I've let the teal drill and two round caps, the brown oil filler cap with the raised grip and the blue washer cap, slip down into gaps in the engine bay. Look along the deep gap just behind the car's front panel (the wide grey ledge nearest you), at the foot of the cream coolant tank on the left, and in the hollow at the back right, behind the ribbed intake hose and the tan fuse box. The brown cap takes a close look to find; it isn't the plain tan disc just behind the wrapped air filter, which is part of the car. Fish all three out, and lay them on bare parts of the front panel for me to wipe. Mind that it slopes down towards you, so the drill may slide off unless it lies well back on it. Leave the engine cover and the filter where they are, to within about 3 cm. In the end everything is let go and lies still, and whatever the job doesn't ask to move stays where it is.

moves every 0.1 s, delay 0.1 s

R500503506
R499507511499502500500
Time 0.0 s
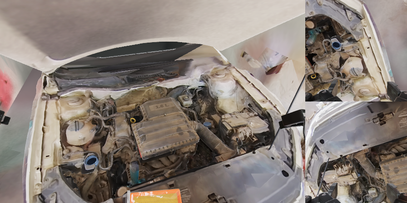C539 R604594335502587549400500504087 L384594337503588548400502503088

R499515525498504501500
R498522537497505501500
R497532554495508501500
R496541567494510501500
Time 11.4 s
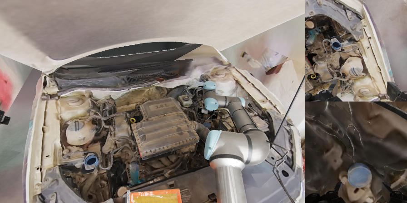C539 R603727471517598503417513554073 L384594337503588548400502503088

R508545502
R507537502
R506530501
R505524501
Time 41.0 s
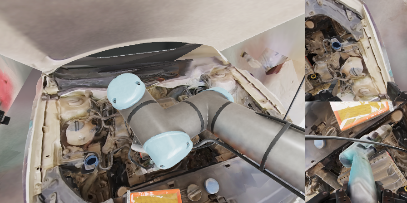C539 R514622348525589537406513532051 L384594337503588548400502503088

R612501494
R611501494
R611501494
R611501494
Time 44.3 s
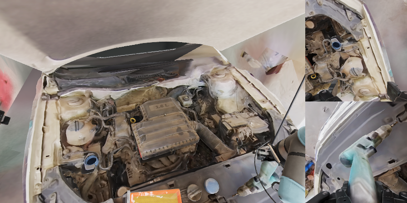C539 R614650340525589537406513532051 L384594337503588548400502503088

R496537519489502499490
R496532527482503498490
R497527534477503498490
R498524537473504498490
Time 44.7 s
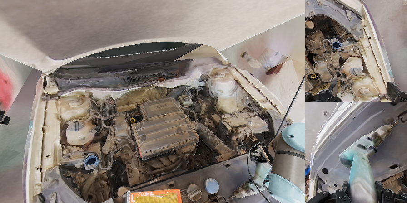C539 R614659345526593528407516532051 L384594337503588548400502503088

R498522538471504497490
R497524537469504497490
R497525536469504497490
R498526535468504497490
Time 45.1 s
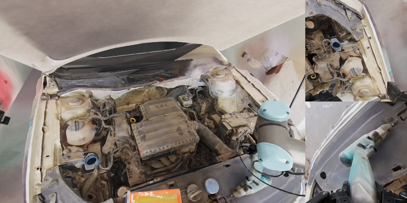C539 R614664354528596504408525530051 L384594337503588548400502503088

R498527533468504497490
R499529531469504497490
R499529530469504497490
R499530527470504497490
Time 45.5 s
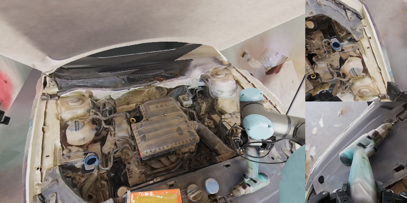C539 R614670362529593478410534526051 L384594337503588548400502503088

R500529524470504498490
R500527520472504498490
R500525517474504498490
R500521514479503498490
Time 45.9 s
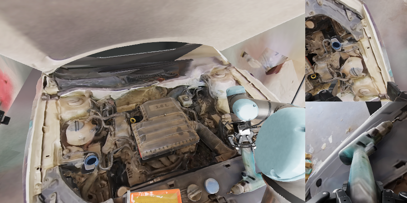C539 R614677368529584455411541520051 L384594337503588548400502503088

R499518511482502498490
R499512507488502499490
R500500500500500500490
hold
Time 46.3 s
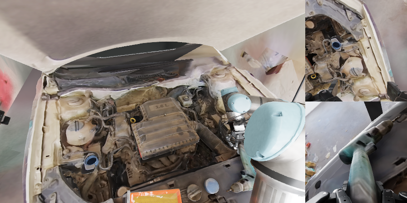C539 R615680370529579446412544517051 L384594337503588548400502503088

hold
hold
hold
hold
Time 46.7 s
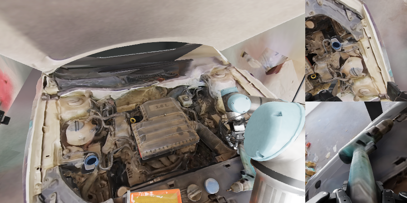C539 R614680370529580447412544517051 L384594337503588548400502503088

hold
hold
hold
hold
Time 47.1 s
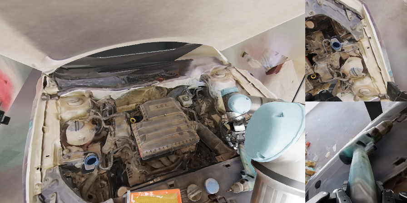C539 R614679370529580448412543517051 L384594337503588548400502503088

hold
R500500500499500500523
R500499500499500500523
R500499500499500500522
R500498501499500500522
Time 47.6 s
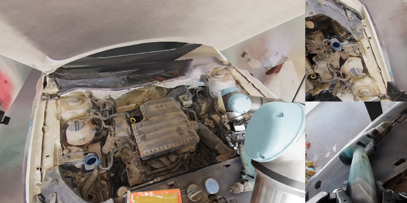C539 R614679369529580447412543517052 L384594337503588548400502503088

R500498501500500500522
R500499500500500500507
R498494503
R496490507
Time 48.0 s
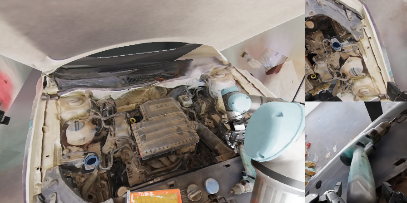C539 R614679370529580447412544517074 L384594337503588548400502503088

R492477514
R488467520
R487452521
R487440521
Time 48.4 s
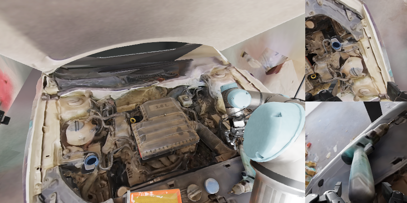C539 R613673373529580447412544517074 L384594337503588548400502503088

R490435516
R492432511
R495441507
R496451504
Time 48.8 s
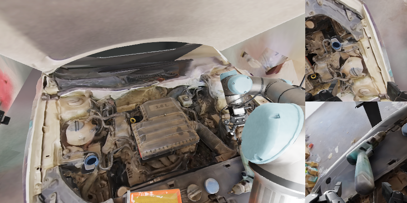C539 R611658377529579447412544517074 L384594337503588548400502503088

R497467502
R498479501
R499488500
R499493500
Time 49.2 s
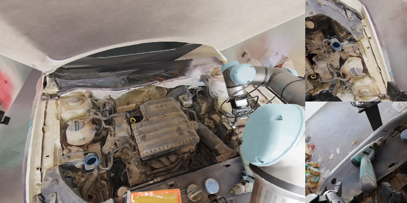C539 R610650378529579447412544517074 L384594337503588548400502503088

R499496500
hold
hold
R500502500
